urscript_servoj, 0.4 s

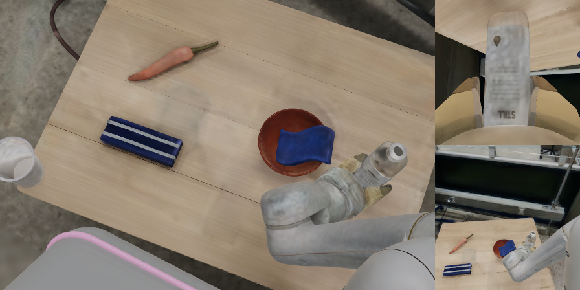R joints 0 39 51 129 -96 80 -32, 527 -166 105, 70 -43 -58, 52 85 0, 57. Camera 149 -7 1310, 25 11 -96, 41 -91 0
servoj([-0.0026, 0.6827, 0.8976, 2.2546, -1.6826, 1.3901, -0.5523])
rq_move(142)

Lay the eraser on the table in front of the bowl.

servoj([-0.0026, 0.6644, 0.9144, 2.2680, -1.6596, 1.3941, -0.5510])
rq_move(77)
